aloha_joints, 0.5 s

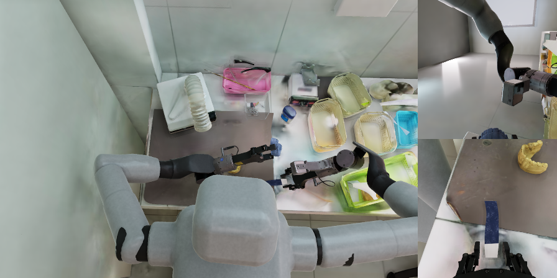R joints 81 81 -119 -105 32 -13 51, 250 -229 17, -11 67 -74, 99 16 0, 36. L joints -57 30 107 -97 33 -2 49, 302 -148 209, 16 -91 39, -2 -39 -92, 55. Camera -31 46 1202, 35 1 -94, 2 -100 -1
[-0.988, 0.521, 1.874, -1.699, 0.569, -0.037, 0.862, 0.77, 1.408, 1.421, -2.077, -1.832, 0.551, -0.223, 0.891, 0.50]

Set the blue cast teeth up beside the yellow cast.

[-0.974, 0.516, 1.861, -1.689, 0.573, -0.043, 0.860, 0.21, 1.445, 1.482, -2.051, -1.855, 0.572, -0.214, 0.959, 0.53]
